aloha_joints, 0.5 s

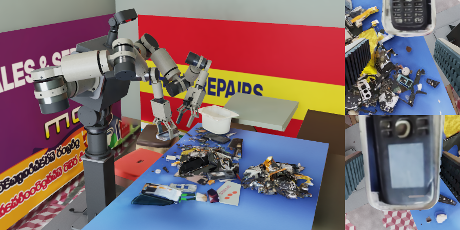R joints 28 109 142 81 102 -41 -149, 318 -31 115, 9 19 -98, 90 -43 0, 64. L joints -152 -104 133 -86 -55 103 45, 370 63 143, -22 -53 -82, -91 41 -2, 60. Camera 932 -1612 833, -32 88 -34, 94 35 0
[-2.653, -1.819, 2.326, -1.504, -0.960, 1.792, 0.791, 0.79, 0.485, 1.901, 2.478, 1.421, 1.789, -0.717, -2.609, 0.84]

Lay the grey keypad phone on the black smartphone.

[-2.650, -1.861, 2.345, -1.480, -0.982, 1.767, 0.767, 0.82, 0.485, 1.901, 2.478, 1.420, 1.789, -0.717, -2.609, 0.65]
